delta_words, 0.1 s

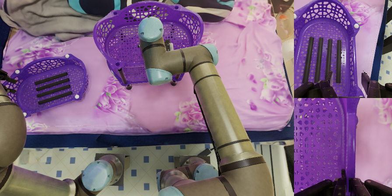R -4 752 379, -1 99 14, 9 14 -99, 6. L -673 795 284, 45 89 -6, 31 -22 -92, 57. Camera 1034, -3 96 27, 100 3 0

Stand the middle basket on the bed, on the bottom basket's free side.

R up 18 tipaway 0 close 5 L close 1
